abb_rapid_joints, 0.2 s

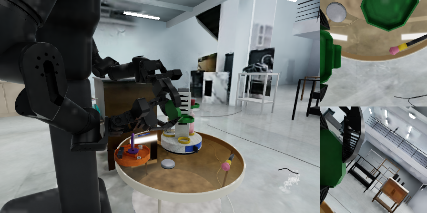R joints 20 -18 44 -83 -68 -59 20, 331 -158 230, 99 8 14, 16 -62 -77, 76. L joints -27 16 -57 -99 112 28 57, 333 -161 221, 16 -61 -78, -1 -79 61, 78. Camera -2 -698 377, 44 87 -21, 89 -45 1
T_ROB_R: MoveAbsJ [20.3,-18.0,43.5,-83.5,-68.3,-59.0,19.6], vmax, fine, tool0;
T_ROB_R: g_MoveTo 76.3;
T_ROB_L: MoveAbsJ [-26.5,15.8,-57.3,-99.3,112.4,27.7,57.4], vmax, fine, tool0;
T_ROB_L: g_MoveTo 77.7;

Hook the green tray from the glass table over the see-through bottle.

T_ROB_R: g_MoveTo 86.0;
T_ROB_L: MoveAbsJ [-26.5,15.8,-57.3,-99.2,112.4,27.8,57.5], vmax, fine, tool0;
T_ROB_L: g_MoveTo 62.5;
